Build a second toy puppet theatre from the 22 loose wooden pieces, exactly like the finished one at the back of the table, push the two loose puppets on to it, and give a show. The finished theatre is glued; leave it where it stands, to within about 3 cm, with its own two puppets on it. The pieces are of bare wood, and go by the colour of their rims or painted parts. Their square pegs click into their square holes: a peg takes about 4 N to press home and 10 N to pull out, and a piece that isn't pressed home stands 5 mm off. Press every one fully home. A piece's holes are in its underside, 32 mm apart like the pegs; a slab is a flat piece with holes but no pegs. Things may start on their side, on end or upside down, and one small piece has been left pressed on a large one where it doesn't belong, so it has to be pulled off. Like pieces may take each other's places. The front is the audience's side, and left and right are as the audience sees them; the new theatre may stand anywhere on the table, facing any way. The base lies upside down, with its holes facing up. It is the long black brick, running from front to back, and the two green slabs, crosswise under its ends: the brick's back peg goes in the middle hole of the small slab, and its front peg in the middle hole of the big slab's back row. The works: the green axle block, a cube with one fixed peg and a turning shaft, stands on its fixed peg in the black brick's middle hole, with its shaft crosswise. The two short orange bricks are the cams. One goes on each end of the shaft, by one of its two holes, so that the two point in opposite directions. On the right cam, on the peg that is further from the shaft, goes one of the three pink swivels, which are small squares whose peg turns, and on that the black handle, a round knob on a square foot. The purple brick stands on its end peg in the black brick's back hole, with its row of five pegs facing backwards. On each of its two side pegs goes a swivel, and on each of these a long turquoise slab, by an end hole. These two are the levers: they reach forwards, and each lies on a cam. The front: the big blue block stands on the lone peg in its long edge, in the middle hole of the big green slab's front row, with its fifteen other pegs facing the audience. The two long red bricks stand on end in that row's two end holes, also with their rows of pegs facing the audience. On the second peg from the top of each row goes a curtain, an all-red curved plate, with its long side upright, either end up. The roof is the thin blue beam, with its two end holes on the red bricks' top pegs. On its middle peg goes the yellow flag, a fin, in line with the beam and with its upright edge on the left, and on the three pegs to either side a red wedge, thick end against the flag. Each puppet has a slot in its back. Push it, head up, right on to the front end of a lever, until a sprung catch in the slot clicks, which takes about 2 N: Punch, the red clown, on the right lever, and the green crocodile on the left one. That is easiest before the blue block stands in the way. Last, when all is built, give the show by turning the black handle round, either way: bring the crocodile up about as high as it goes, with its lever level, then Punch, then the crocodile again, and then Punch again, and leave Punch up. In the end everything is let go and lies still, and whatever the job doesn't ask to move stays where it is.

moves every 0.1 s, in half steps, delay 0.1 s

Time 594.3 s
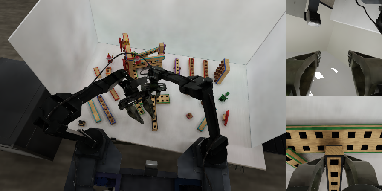C560 R515737378501597475400500495031 L505656311550517415579532553047

L502538500508502515500
L500534500505502513500
L500534500505500513500
L499534502508500515500
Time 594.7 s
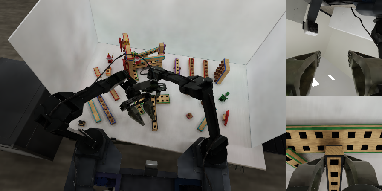C560 R515737378501597475400500495031 L506662311548524416576536554047

L497536503509500514500
L496538501509502514500
L497538503508502515500
L496536501506502515500
